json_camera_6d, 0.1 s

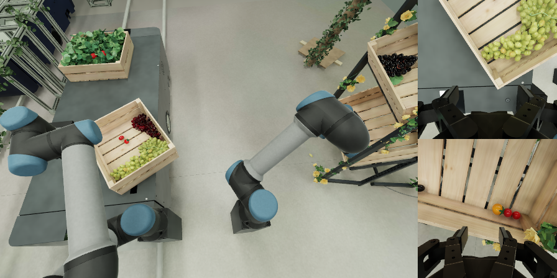R 834 -25 1170, 53 40 74, 17 81 -56, 46. L -520 81 780, 5 49 87, 100 -10 0, 85. Camera 1027, -2 -48 -87
{"right": {"position": [0.834, -0.025, 1.170], "rotation": [0.828, -0.426, -0.364, 0.169, 0.809, -0.563], "gripper": 0.046}, "left": {"position": [-0.520, 0.081, 0.780], "rotation": [-0.085, -0.868, 0.490, 0.995, -0.096, 0.001], "gripper": 0.085}}

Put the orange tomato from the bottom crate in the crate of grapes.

{"right": {"position": [0.876, 0.008, 1.202], "rotation": [0.826, -0.430, -0.364, 0.169, 0.806, -0.568], "gripper": 0.046}, "left": {"position": [-0.520, 0.081, 0.780], "rotation": [-0.085, -0.869, 0.488, 0.995, -0.096, 0.001], "gripper": 0.085}}
